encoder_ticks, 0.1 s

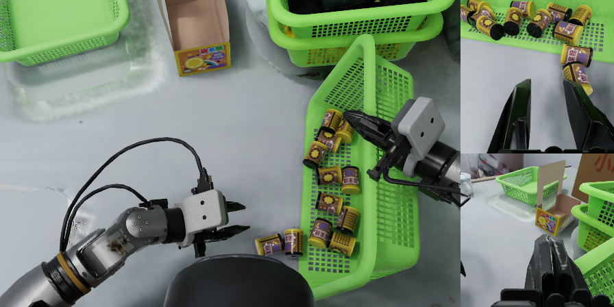R joints -21 -53 -15 -23 50 42 42, 318 -127 246, 62 75 -22, 78 -62 8, 0. L joints -24 60 -38 -29 -36 24 -30, 232 18 76, 25 -84 -49, -97 -23 -10, 26. Camera 7 3 862, 39 4 -92, 2 -100 -3
1812,1449,1875,1791,2615,2529,2524,0,1770,2734,1611,1720,1640,2320,1709,26

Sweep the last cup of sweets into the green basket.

1837,1444,1898,1797,2620,2562,2525,0,1805,2719,1584,1786,1648,2280,1676,22
